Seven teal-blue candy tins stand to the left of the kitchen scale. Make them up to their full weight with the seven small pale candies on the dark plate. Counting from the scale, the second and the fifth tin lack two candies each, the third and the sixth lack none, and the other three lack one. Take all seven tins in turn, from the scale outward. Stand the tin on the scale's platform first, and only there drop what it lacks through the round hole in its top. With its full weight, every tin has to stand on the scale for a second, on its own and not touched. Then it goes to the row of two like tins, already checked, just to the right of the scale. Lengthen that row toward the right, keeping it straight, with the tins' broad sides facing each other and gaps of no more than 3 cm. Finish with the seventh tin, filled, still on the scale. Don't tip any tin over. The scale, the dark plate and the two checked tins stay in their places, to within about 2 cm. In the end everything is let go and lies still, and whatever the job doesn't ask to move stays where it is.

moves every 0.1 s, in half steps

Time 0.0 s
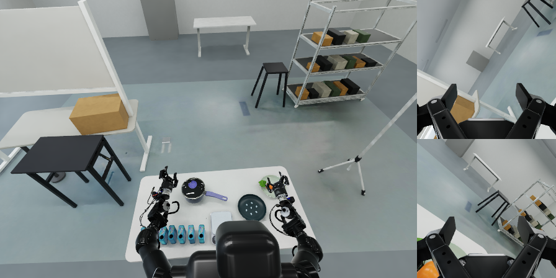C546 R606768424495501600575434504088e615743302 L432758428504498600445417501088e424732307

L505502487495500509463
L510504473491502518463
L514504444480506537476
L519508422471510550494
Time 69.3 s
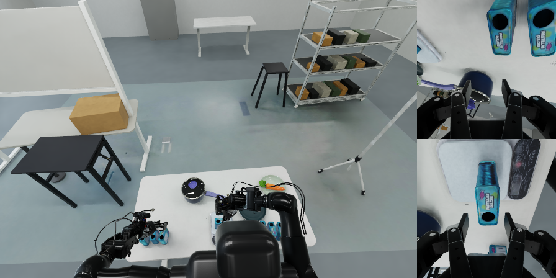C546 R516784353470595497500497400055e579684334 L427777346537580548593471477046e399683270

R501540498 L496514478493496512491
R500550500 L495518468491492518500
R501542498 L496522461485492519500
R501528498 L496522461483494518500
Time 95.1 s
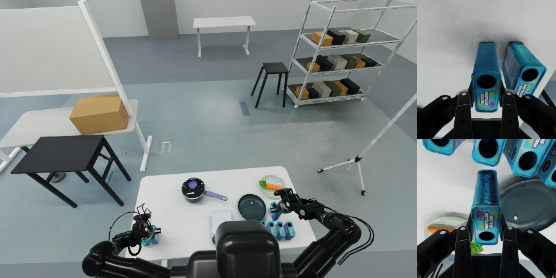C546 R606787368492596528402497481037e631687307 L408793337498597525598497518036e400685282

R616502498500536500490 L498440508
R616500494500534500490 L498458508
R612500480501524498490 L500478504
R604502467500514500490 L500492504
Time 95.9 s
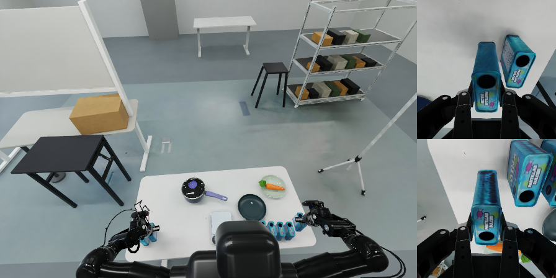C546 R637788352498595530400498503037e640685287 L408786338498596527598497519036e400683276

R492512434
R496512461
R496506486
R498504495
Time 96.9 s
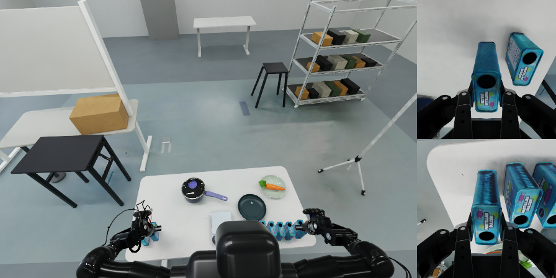C546 R636794343498595530400497503037e641685283 L413785339500596527599497510036e400683278

R501550498 L603502514500546500490
R502538496 L623502516498554499490
R500522496 L627500518500556500490
R500508500498500499514 L629500517500558500490
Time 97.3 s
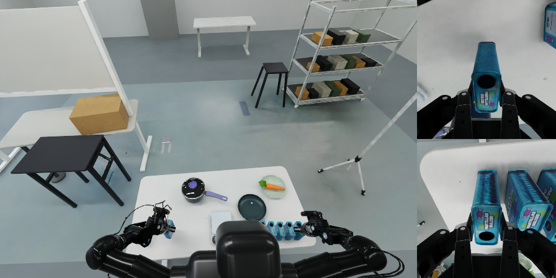C546 R636800342498596530400497503037e640687288 L434785343509596526598497478036e403683288

R502502501498500499507 L628502514498558499490
R503498499500500500505 L628502514498558499490
L626502515500558500490
R502476505 L626502515500556500490e557516580
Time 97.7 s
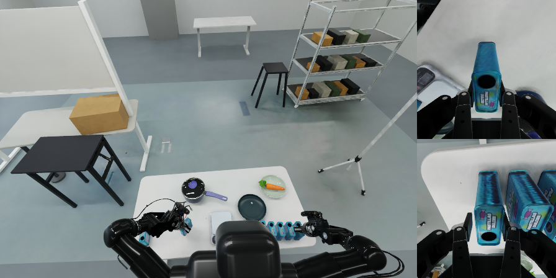C546 R636800342498596529400497503044e640687288 L460785347519596520580496441036e411684304

R499454511 L626502515499556502490e567518579
R500442516 L627506513499556502490
R500442516 L627504513499558502490
R501464512 L627502513500558500490
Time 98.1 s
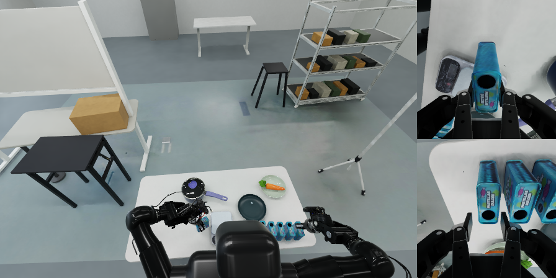C546 R636790344498596529400497503044e641685282 L489785351526596509546496411036e429687321

R499488506 L626502515500556500490
L616508512499550502490
L609510513500548500490
L580518507500536500490
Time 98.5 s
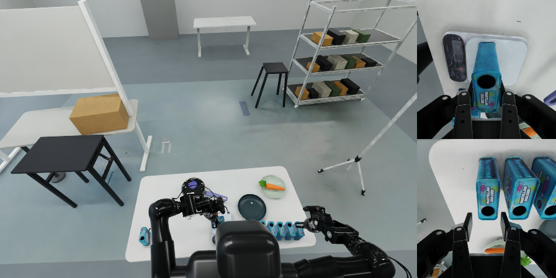C546 R636789344498596529400497503044e641685281 L512786354528596500512496401036e448689329

L552524505502522501490
L525522500501510503490
L511516497
L503508499500502500521
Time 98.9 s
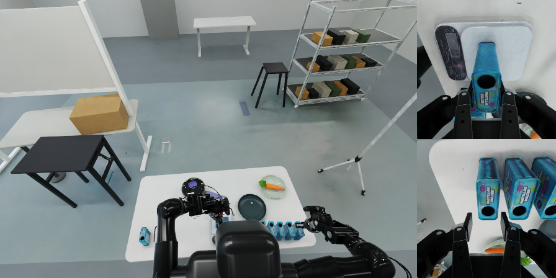C546 R636789344498596529400497503044e641685281 L517789354527596498505497400037e455691330

L500504500500502500521
R481498506500492500500 L498502499500500500517
R463498510500484500500
R420496519500470500500 L496490500
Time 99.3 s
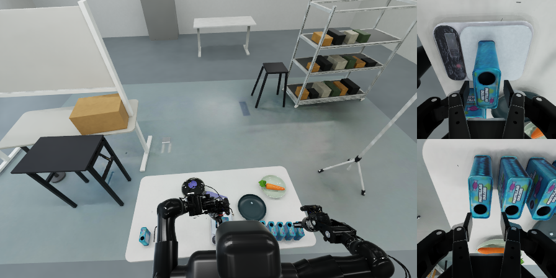C546 R631789346496596529400498495044e640685283 L517789354528596498505497400056e454691330

R388494527500458500500 L492478498
R368492532499450502500 L476458498498494499500
R365492532499450502500 L460446499499488497500
R362490533500448500500 L425456501499470493500
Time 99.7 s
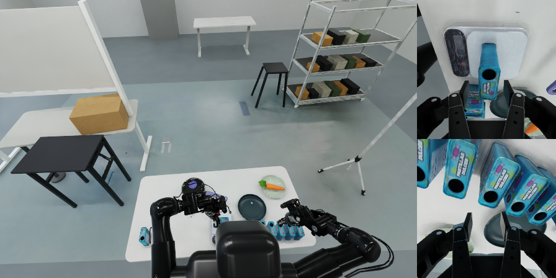C546 R605787352486596526408497461044e637685296 L511781353530596499512496401056e446686327

R363492531500448500500e464514581 L394472498498456487500
R362492529500448500500e457514581 L371488495497448485500
R363496522499450502500 L366494492498442483500
R363494511499448502512 L361496489496440482500
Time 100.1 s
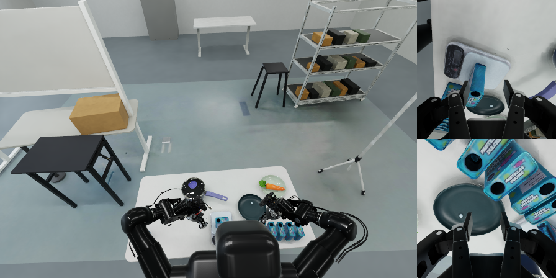C546 R577786358477596519429497430045e627687313 L486778352539592510546491412056e421684314

R363492502500448500512 L362494490496442482500
R362492492500448500508 L362496492499440481500
R361492489500448500500 L362496490500440482500e426508375
R362492488500448500500 L360496487500442482500
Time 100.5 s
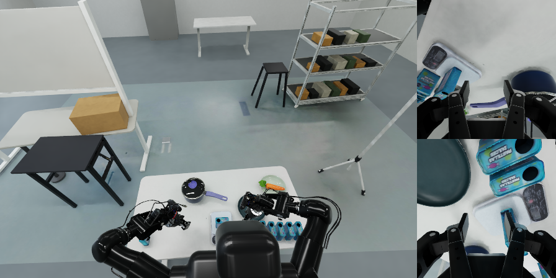C546 R552784357473596510456497410055e613688325 L462777351543587525573483433056e404685293

R362492488500448500500e382486551 L362496488501442480500
R368492489500450500500e377484539 L363500488502444483500
R375492492503452499500 L368498489501446485500
R406496493503466499500 L402500489501460489500
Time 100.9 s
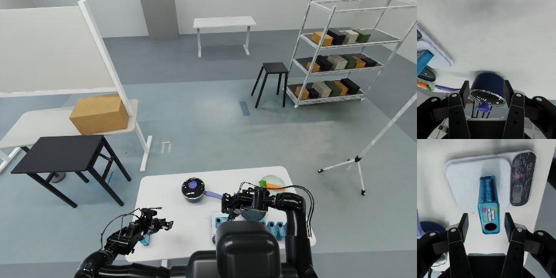C546 R524783355471596499491497400055e589686333 L436776349542580543589472465056e399684273

R438498494500478500500 L434502492501474494500
R471498498500490500500 L472502494500488496500
R492500502 L488502496
hold
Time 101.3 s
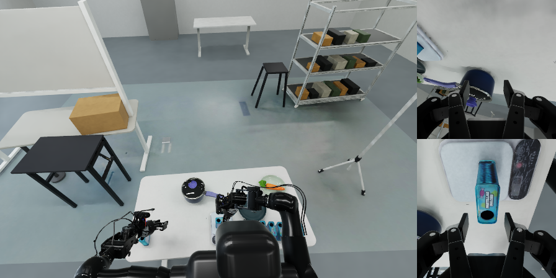C546 R516782354471596497501497400055e581686334 L427776348539578549592469475056e399684269

hold
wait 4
R501510498 L492504494498498504496
R501522498 L483508489496496507500
R501540498 L467516473492492514500
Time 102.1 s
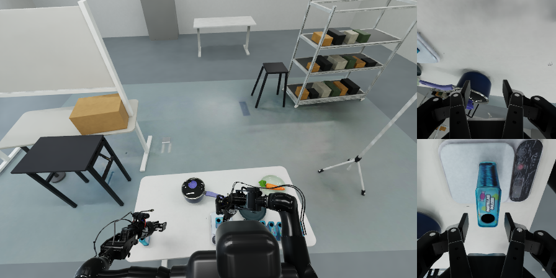C546 R516785354471596497501497400055e581688334 L424777345535581548594473478052e399683268

R501552498 L452522463487488520500
R502542496 L446524457484486521500
R501526498 L447522458483486518500
R500512500500500500460 L447524456482486517500
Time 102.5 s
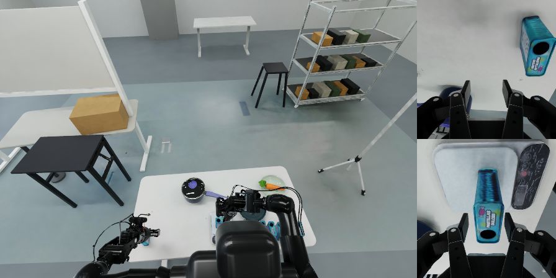C546 R516792354471596497501497400049e580693335 L413782337517590540598485491052e399683264

R500506500500500500460 L444524457480486516500
R498502499500500500460 L445526455477488513500
R498502499500500500464 L442526456478488511500
R501488498500500500464 L446526457477488508500
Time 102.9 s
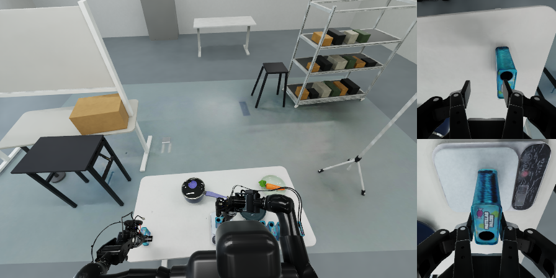C546 R517792354471596497501497400037e580693335 L401787327506596526600493502052e399683265

R501474498500500500464e512492499 L449524459478490507500
R497464501e513484498 L462518473484494505500
R496464500 L475512482487496502500
R497478501 L490506493495498502500
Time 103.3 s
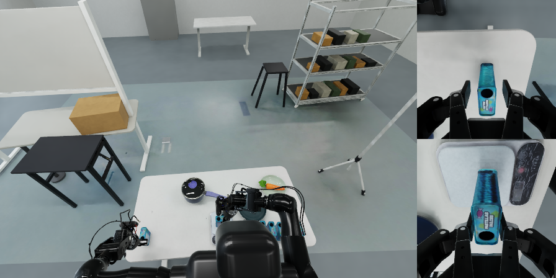C546 R517787354471596497501497400037e581690335 L394790322502599516600497508052e399683267

R497490501
hold
hold
hold
hold
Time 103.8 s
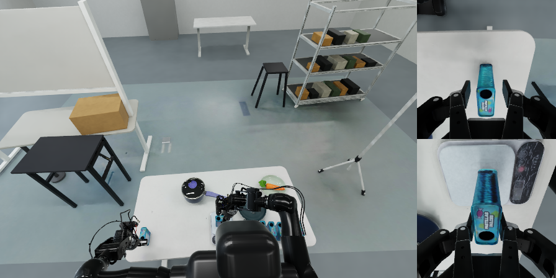C546 R516786354471596497501497400037e582690335 L394791322502599516600497508052e399683268

hold
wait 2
R516500508500510500490 L500510500
R530502516500520500490 L500518500
R561506530500540500490 L499526511503500499500
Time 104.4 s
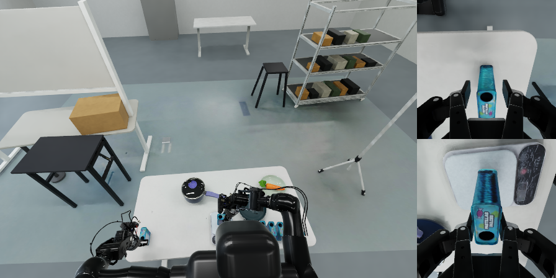C546 R521786357471596501489498401037e586690334 L394793322502599517600497508052e399684270

R584506538497556501490 L498532524
R602508547497562501490 L496530541506500501500
R603508548500564500490e567496481 L498524555511502501500
R608506535500558500490e562486477 L498514551511502501500
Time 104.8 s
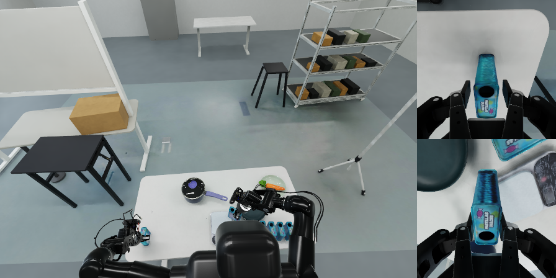C546 R538787365473596511451496413037e600691332 L394798330502597522600497508052e399686278

R614504529501548498490 L498508542509500500500
R616502516501542498490 L497504530507500499500
R616504503500536500490 L499502520
R616504498500534500490 L500500509502500501460
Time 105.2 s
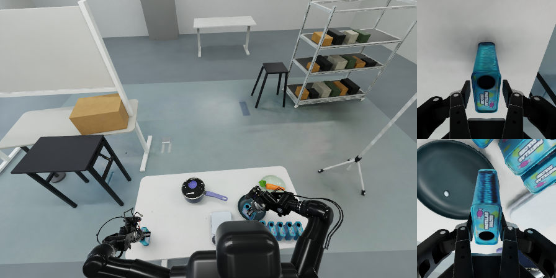C546 R565787368479596521424497435037e615689323 L393799336502596527600496507046e400688281

R618504499498534499490 L500498504502500501460
R618504499498534499490 L501498503500500500462
R618504499500534500490 L499498502500500500465
R619504498500534500490 L499486502500500500465
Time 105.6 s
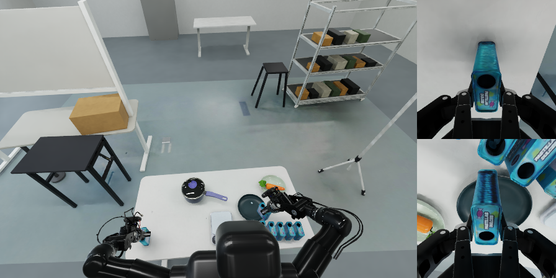C546 R586787368484596524412497452037e625687315 L394799336501596527600497507036e400688281

R619504498500534500490 L499474502500500500465
R620502500500534500490 L497450505
R622502501500534500490 L497432505
R623502500499536497490 L495440509
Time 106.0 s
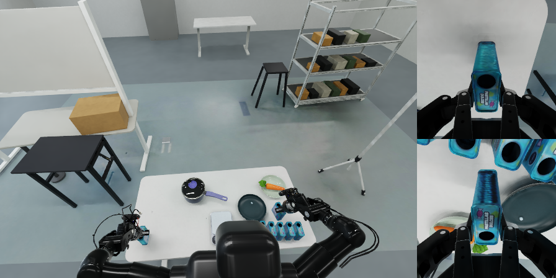C546 R610787368489595528403496474037e632687305 L394791336502597525600496507036e399685276

R624504498499536497490 L496456507
R618504495500532500490 L498478504
R620504491498530499490 L498492504
R616504478498520499490 L497498501
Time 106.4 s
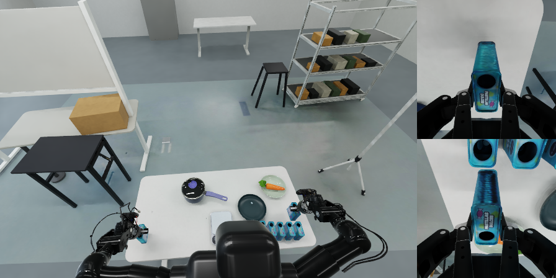C546 R633787368495596529400496497037e635688301 L394786336502596526600496507036e399684272

R609504465499512497490
R583506438499508497490
R555506418
R523512406
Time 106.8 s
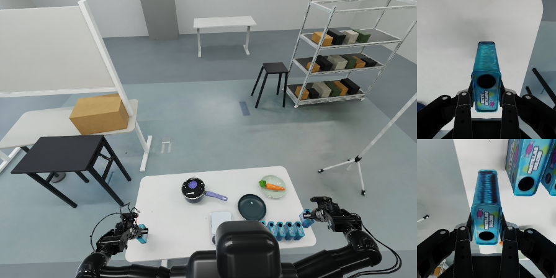C546 R650788354498596529400497502037e639687290 L393786336501596527600497507036e399684272

R505514405
R495514432
R495514459
R496508482
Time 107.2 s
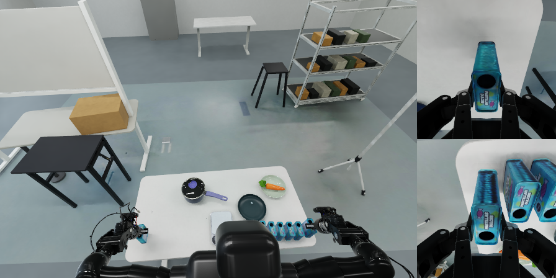C546 R650790343498596529400497503037e641685281 L393786336501596527600496507036e399684272

R500504491
R504502497
R504502497
R502502496
R504502497
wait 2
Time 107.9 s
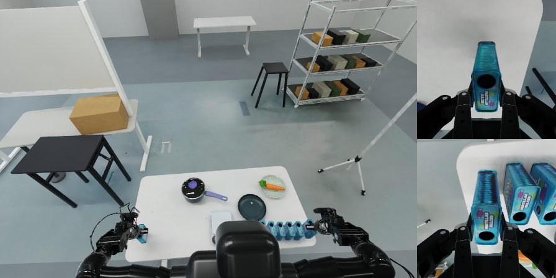C546 R650790342498596529400497503037e641685281 L393786336501596527600497507036e399684272

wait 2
R500514500 L516500504500506500490
R500526500 L533500506500512500490
R499540497 L571500511501526498490
R499548497 L597500513500536500490
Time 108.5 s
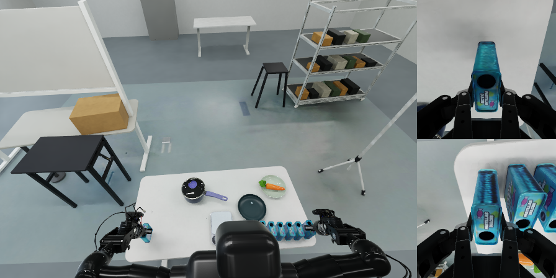C546 R650796343498595530400497503037e641687284 L403785338504596527600497495036e399684273

R499538497 L614500515500540500490
R500522496 L619502516500542500490
R501508498500500500514 L621502515499544497490
R501502498500500500507 L621500515498546499490
